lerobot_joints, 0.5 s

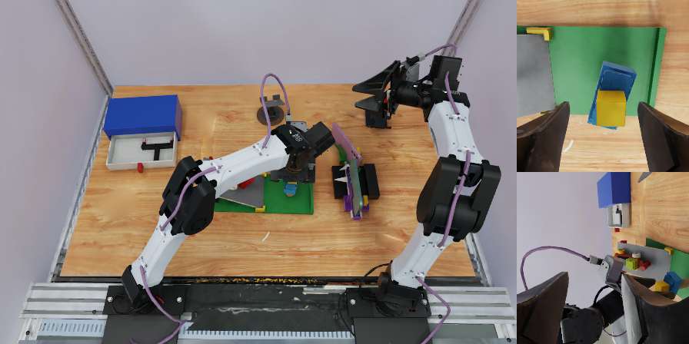R joints -13 103 90 -24 -64 50, 442 -232 289, 52 81 -27, -7 -27 -96, 50. L joints -55 130 117 -62 -23 -49, 313 -69 98, 46 1 -89, -3 -100 -3, 62. Camera -196 -4 958, 52 2 -85, 1 -100 -2
{"right_j1.pos": -12.7, "right_j2.pos": 103.2, "right_j3.pos": 89.9, "right_j4.pos": -24.4, "right_j5.pos": -64.4, "right_j6.pos": 49.6, "right_grip.pos": 55, "left_j1.pos": -54.9, "left_j2.pos": 129.6, "left_j3.pos": 117.4, "left_j4.pos": -61.7, "left_j5.pos": -22.6, "left_j6.pos": -49.4, "left_grip.pos": 68}

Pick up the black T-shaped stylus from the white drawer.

{"right_j1.pos": -12.7, "right_j2.pos": 103.2, "right_j3.pos": 89.9, "right_j4.pos": -24.4, "right_j5.pos": -64.4, "right_j6.pos": 49.6, "right_grip.pos": 55, "left_j1.pos": -55.3, "left_j2.pos": 130.1, "left_j3.pos": 128.4, "left_j4.pos": -71.8, "left_j5.pos": -22.8, "left_j6.pos": -49.9, "left_grip.pos": 69}
